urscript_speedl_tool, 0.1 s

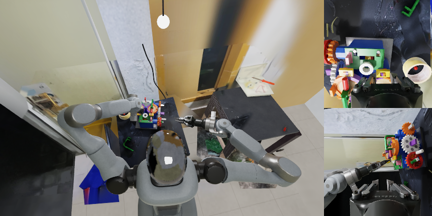R 75 982 543, -92 23 31, 22 97 -8, 21. L -194 1089 652, -1 94 34, -100 -2 1, 33. Camera 1247, -2 84 54, 100 2 0

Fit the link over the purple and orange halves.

speedl(in_tool([0.000, 0.000, 0.000, 0.00, 0.00, 0.00]), a=5) # right
rq_move(203) # right
speedl(in_tool([0.000, 0.000, 0.000, 0.00, 0.00, 0.00]), a=5) # left
rq_move(203) # left
